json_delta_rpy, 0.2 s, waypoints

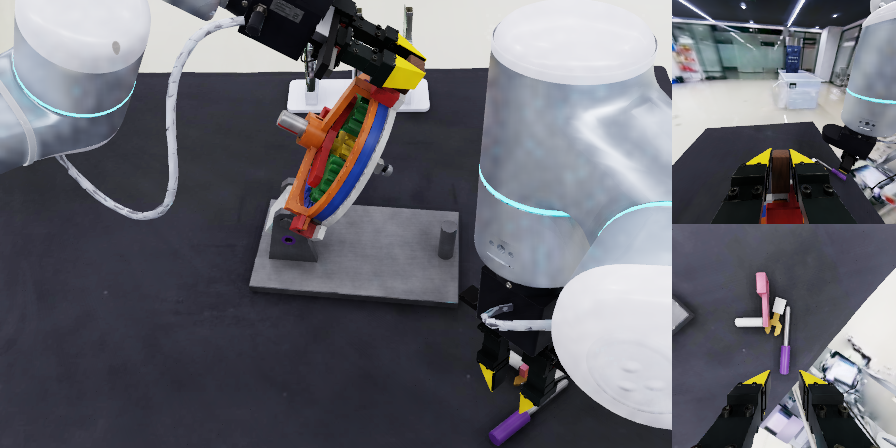R 430 -150 81, -15 -3 -99, -78 -61 13, 31. L 668 -65 294, -15 -86 -48, -99 17 0, 18. Camera 128 17 686, 66 0 -75, -4 -100 -3

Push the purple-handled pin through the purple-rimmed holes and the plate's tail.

{"right": {"position": {"x": -13.6, "y": 20.5, "z": -8.3}, "rotation": {"roll": -2.0, "pitch": 2.5, "yaw": -3.5}, "grip": 0.36}, "left": {"position": {"x": 6.7, "y": 30.5, "z": 17.2}, "rotation": {"roll": -7.3, "pitch": 1.4, "yaw": 0.6}, "grip": 0.00}}
